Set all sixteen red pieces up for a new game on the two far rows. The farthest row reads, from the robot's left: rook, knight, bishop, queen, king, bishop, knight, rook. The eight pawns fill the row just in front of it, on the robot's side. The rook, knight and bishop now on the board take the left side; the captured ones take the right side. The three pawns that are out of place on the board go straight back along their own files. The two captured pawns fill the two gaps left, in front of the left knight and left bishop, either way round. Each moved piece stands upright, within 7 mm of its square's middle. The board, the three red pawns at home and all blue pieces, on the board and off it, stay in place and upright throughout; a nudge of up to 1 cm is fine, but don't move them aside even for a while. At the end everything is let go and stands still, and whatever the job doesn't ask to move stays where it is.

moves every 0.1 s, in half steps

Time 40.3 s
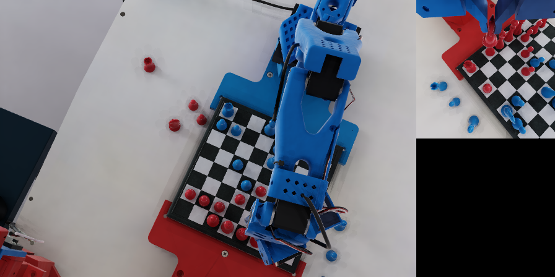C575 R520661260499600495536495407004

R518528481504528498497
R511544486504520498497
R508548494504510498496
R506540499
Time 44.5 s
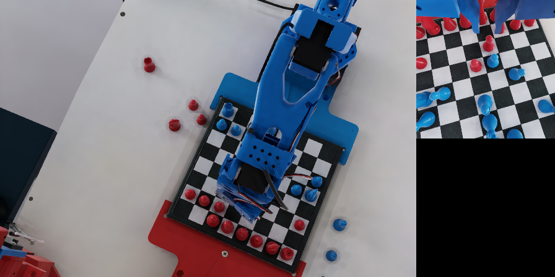C575 R513670275501600500575499434011

hold
hold
hold
hold
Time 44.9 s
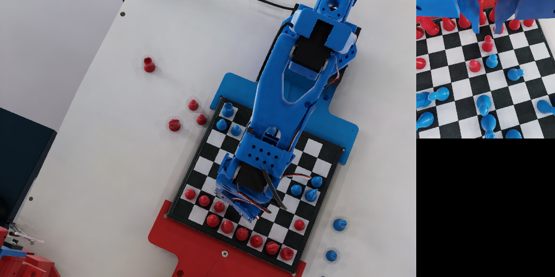C575 R513670275501600500575499434011

hold
R499514503
R497524503
R500518504
R501510502
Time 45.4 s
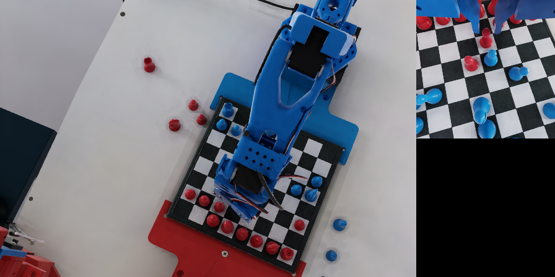C575 R513673276501600499575499434011

R500510500
R501510502
R501506502
R500502500498500501489
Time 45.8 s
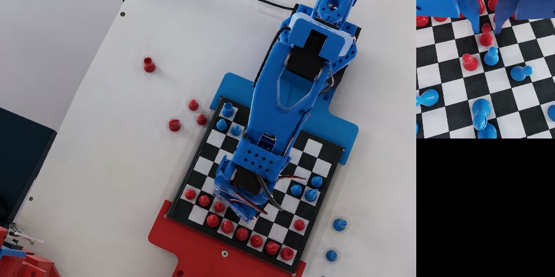C575 R513674276500600499575499434008

R502502499500500500489
R502500499500500500495
hold
R500490500
R499478498
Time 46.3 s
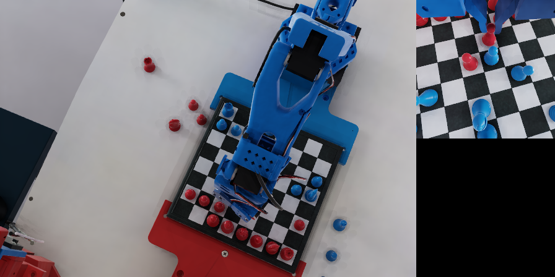C575 R513674276501600500575499434004

R498478496
R499482498
R499488498
R499492498
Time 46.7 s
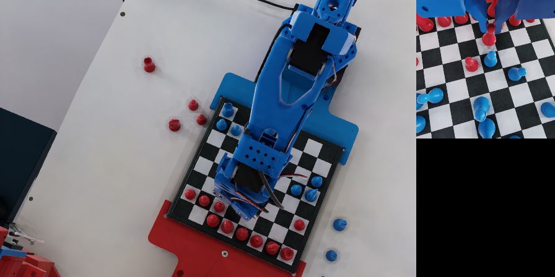C575 R513672276500600499575499434004

R499496498
R499496498
R499496498
hold
hold
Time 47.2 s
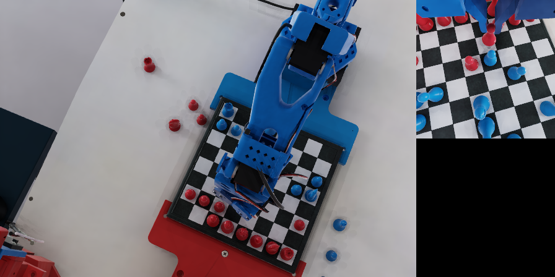C575 R513672276501600500575499434004

hold
hold
hold
R502500490500488500496
R505502482500476500496
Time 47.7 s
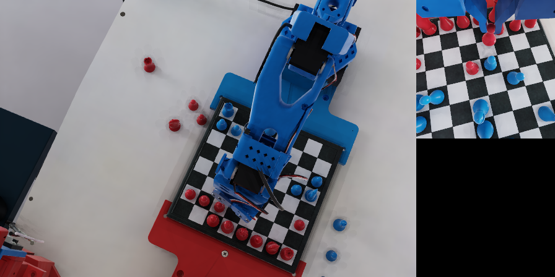C575 R512670274500600498578499438004

R502502479500472500496
R502504484502472499496
R499506487500476500496
R500510491502480499496
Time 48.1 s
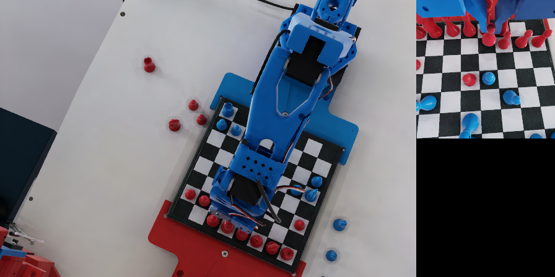C575 R511671271500600497588499452004

R502516495502488499496
R503520497500492500496
R504518498502494499496
R503512497
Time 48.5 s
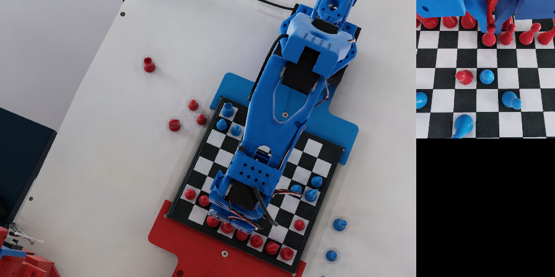C575 R511673272501600500590499455004

R503508497
R504506498
R504504498
R504504498
R504504498
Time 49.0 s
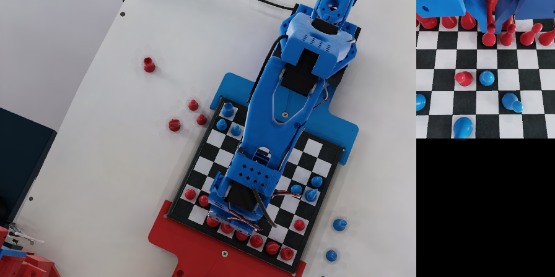C575 R511674271501600500590499456004

R504504498
hold
hold
hold
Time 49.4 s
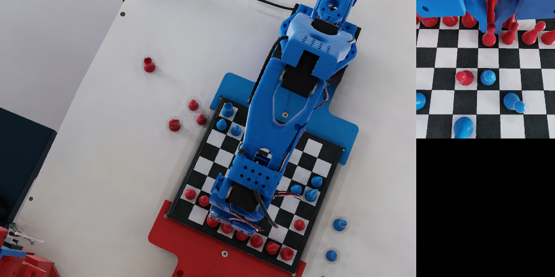C575 R512674271501600500590499456004

hold
R500500500498500501514
R500500500498500501506
hold
hold
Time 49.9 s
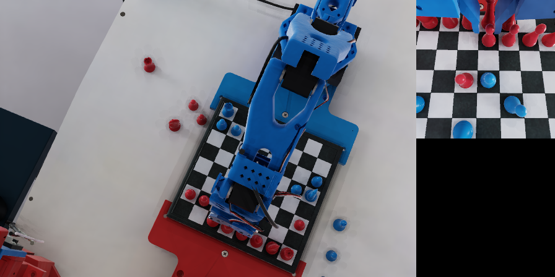C575 R511674271500600499590499456010

hold
hold
R501486502
R501472502
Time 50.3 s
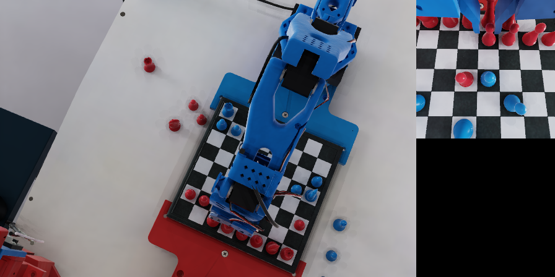C575 R511673271500600499590499456010

R507464506496496502500
R517466514498494501500
R528480523498492501500
R533492529496488502500
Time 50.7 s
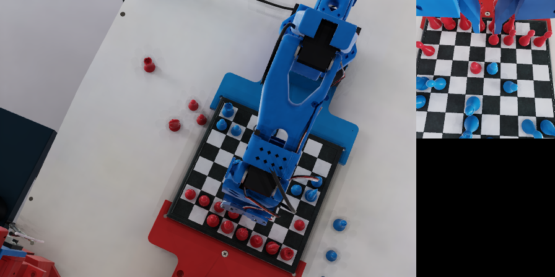C575 R516668275500600498592499461010

R530504528500490500500
R527508525504492498500
R516512517
R508514508502498499500
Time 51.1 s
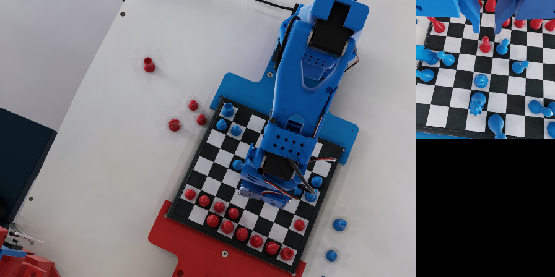C575 R520670279500600499594500467010

R502508504
hold
hold
hold
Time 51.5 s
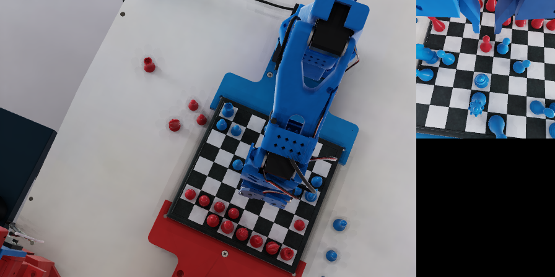C575 R520670279500600499594500467010

hold
R500512500502502499500
R500522500
R501522502
R500514500
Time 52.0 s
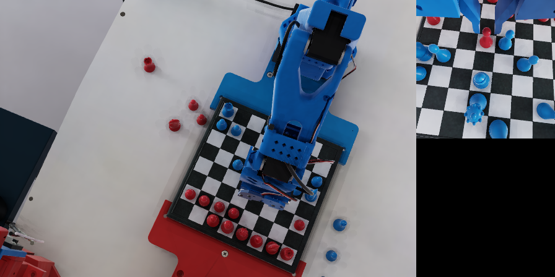C575 R520673279500600499594500467010

R500510500
R500508500
R500504500500502500489
R499500498500502500489
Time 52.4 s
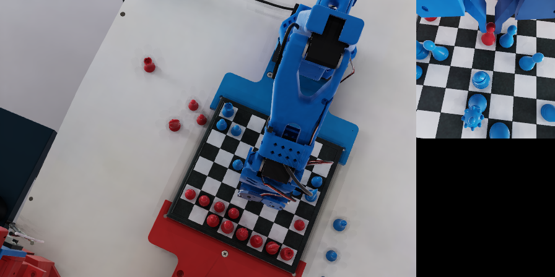C575 R520674279500600499594500467005

R500500500500502500495
hold
R499490498
R498480496498500501496
R499480498
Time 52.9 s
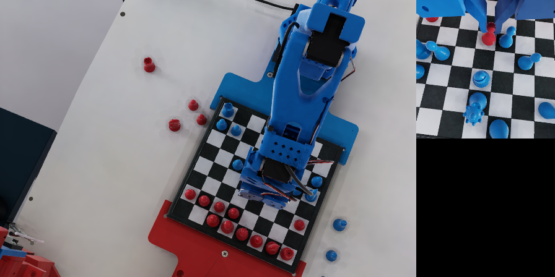C575 R520673279500600499594500467004

R500482500500502500496
R500490500
R499494498
R499496498
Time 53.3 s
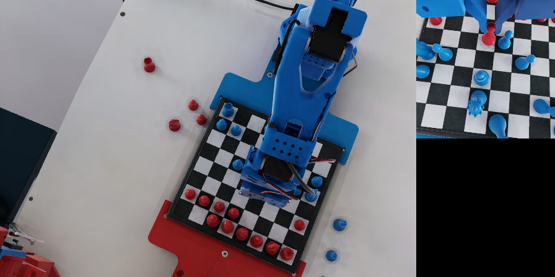C575 R521672280501600501594500467004

R499496498
R498496496
R498496496
hold
hold
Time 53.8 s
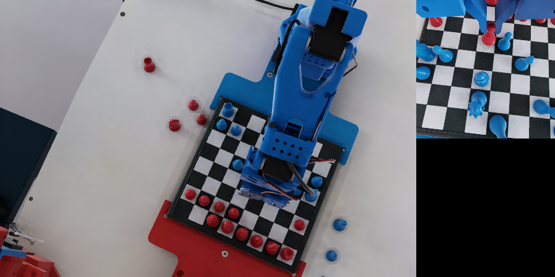C575 R521672279501600500594500466004

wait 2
R492496486
R482492475496502502496
R482500469
R484510470
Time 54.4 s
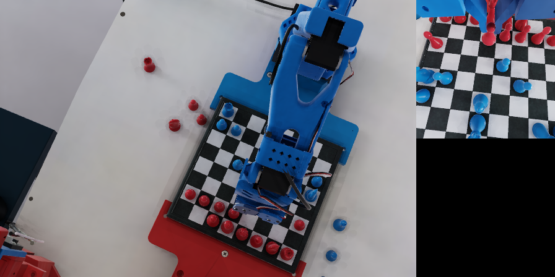C575 R518670273499600496594500466004

R487512475
R491514480
R493518490504502498496
R497520497505500498496
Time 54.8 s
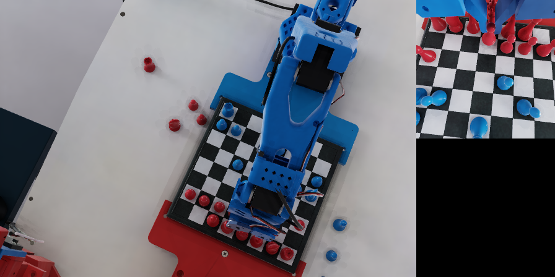C575 R517672269499600496594499466004

R498518501
R498514501500500500496
R498510501
R499508503
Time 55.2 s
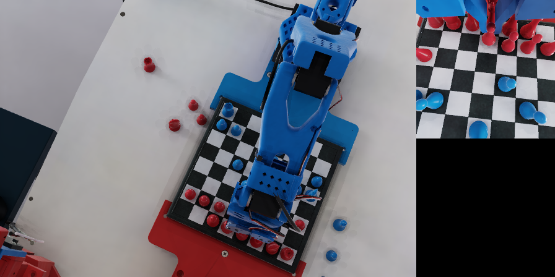C575 R517673269500600497594499466004

R500506504
R500506504
R499506503
R499506503
R500504504
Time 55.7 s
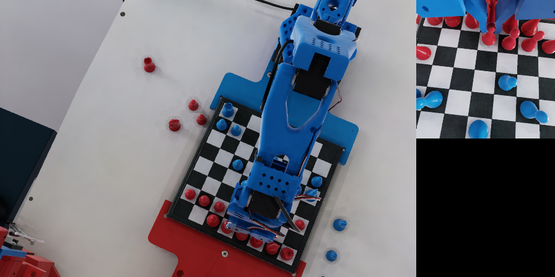C575 R517674269500600498594499466004

hold
hold
hold
hold
R498500501500502500514
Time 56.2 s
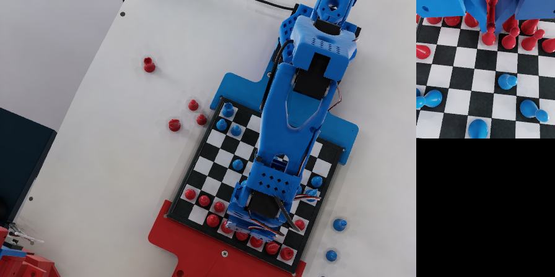C575 R517674269500600498594499466005

R500500500500500500511
R500500500500500500508
hold
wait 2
R498484496
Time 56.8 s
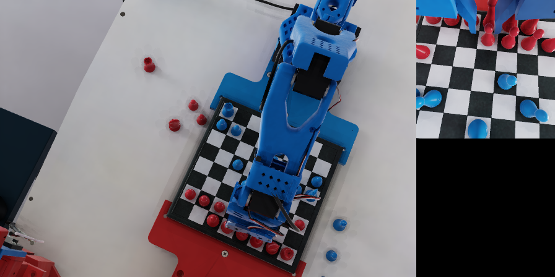C575 R517674269500600498594499466013

R498466495498500501500
R491460509496506502500
R482456519495514502500
R470478546498528501500
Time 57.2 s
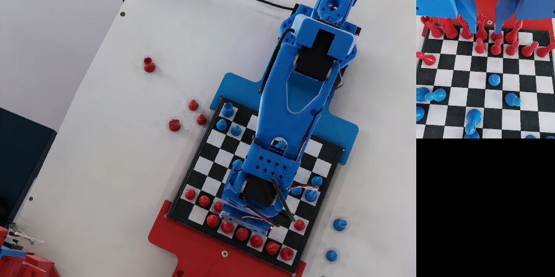C575 R514667272499600496591499459013

R459494560498540501500
R449504573498548501500
R448508580498550501500
R445512588500552500500
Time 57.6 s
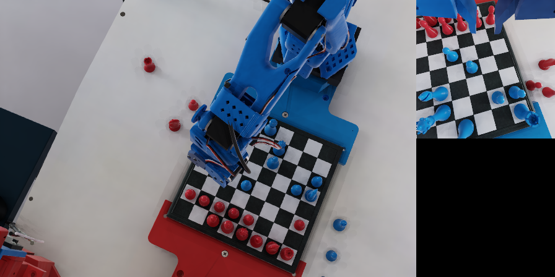C575 R503668288498600497572499430013

R443512589499552498500
R444514590501552497500
R446514591501552497500
R443510589500552500500
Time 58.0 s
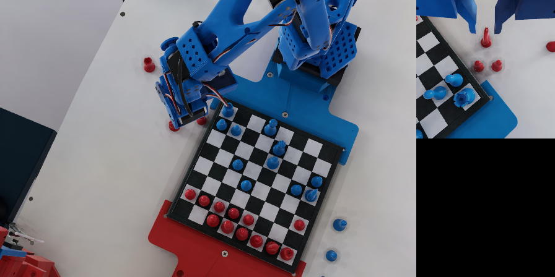C575 R491671307498600497538498408013

R437506585499550503500
R443502573498544505500
R454504564499538503500
R471504548499528498500
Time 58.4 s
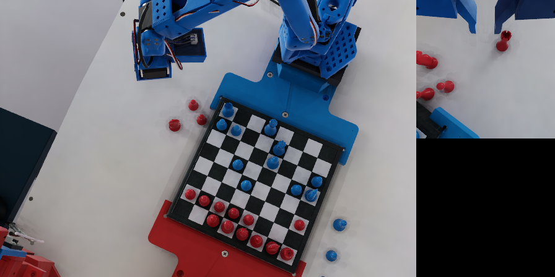C575 R480672322493600497509498400013

R480504539499522498500
R489510525500512500500
R492512512500506500500
R495508504
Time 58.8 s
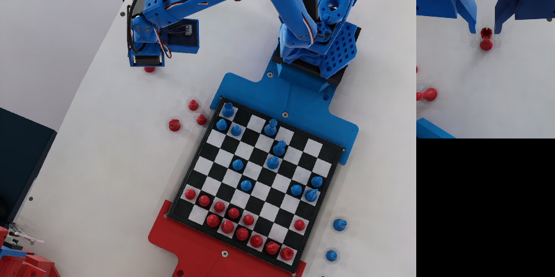C575 R478674326496600497501497400013

R495500502
hold
hold
hold
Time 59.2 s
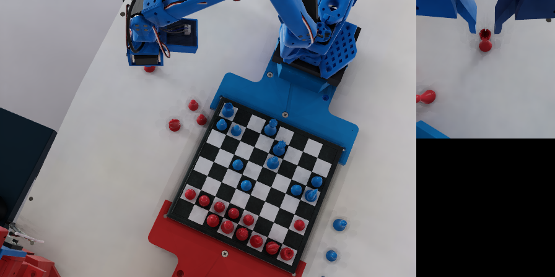C575 R478674326495600497501497400013

R496510500501502502500
R496522500
R498520501
R498512501
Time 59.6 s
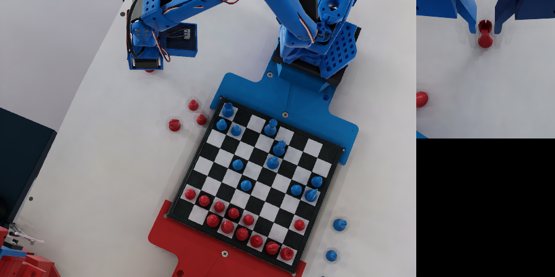C575 R478677326495600497500497400013

R498508501
R498506501
R498502501501500502486
R498500501501500502486
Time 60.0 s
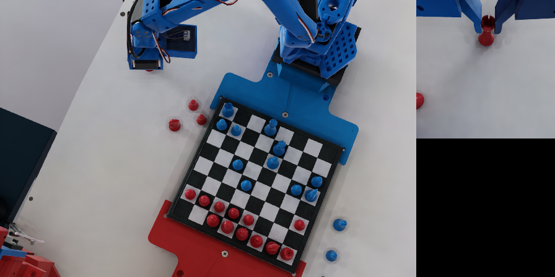C575 R478678326495600497500497400009

R498500501501500502491
R500500500501500502492
R497488499501500502492
R496476500
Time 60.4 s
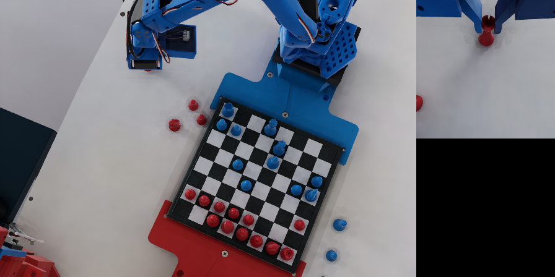C575 R477677326494600497500497400009

R500480500
R502484499
R502490499
R502496499
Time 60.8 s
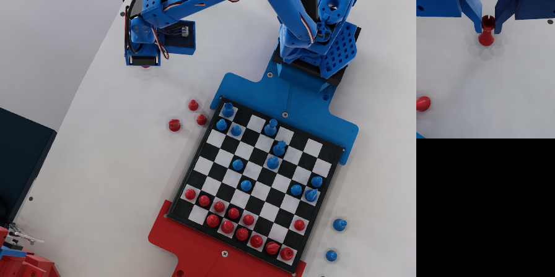C575 R477675326492600497500497400009

hold
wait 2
R505492476500490500492
R508486453501480502492
R518482431500472500492
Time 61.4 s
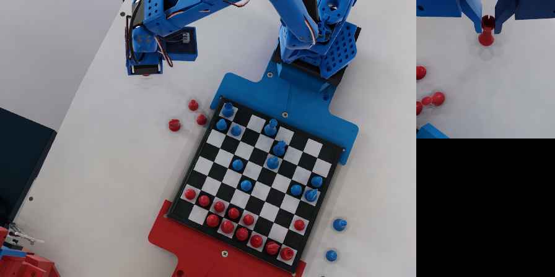C575 R478673320492600497509497400009

R526478421499470498492
R529474406500462500492
R528472396500458500492
R532474394500456500492
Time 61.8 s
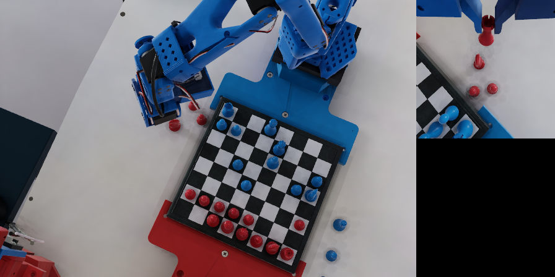C575 R484668301495600495536498407009

R534478398500456500492
R534478400502456499492
R532476400502458499492
R528486415500464500492
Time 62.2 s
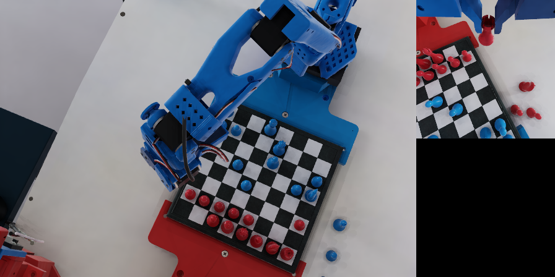C575 R491662281496600494562498422009

R523498429498470501492
R516526456502480499492
R509544476502488499492
R506548493
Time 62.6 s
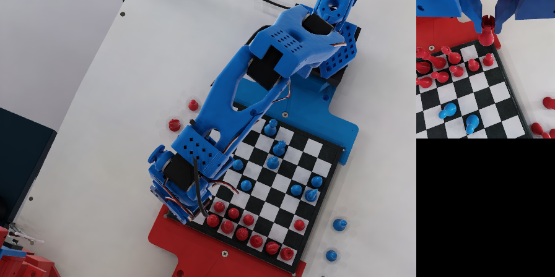C575 R493668273498600496570498429009

R505538496500496500492
R504530498
R504524498
R503516497
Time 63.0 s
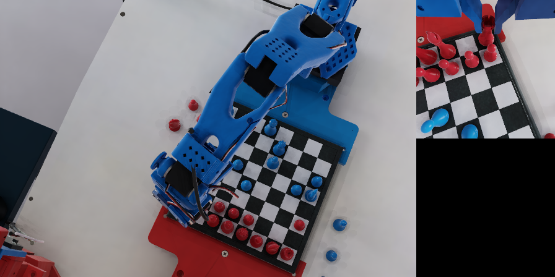C575 R494673274499600497570498429009

R502510495
R502504495
R502502495
R502502495
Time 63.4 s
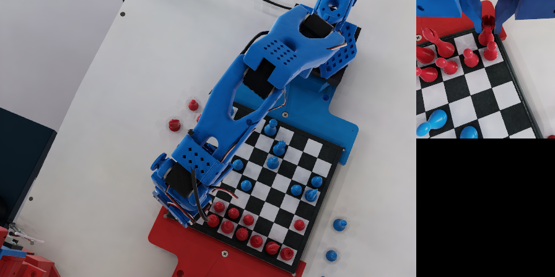C575 R494674274499600497570498429009

R502502495
R503502497
hold
hold
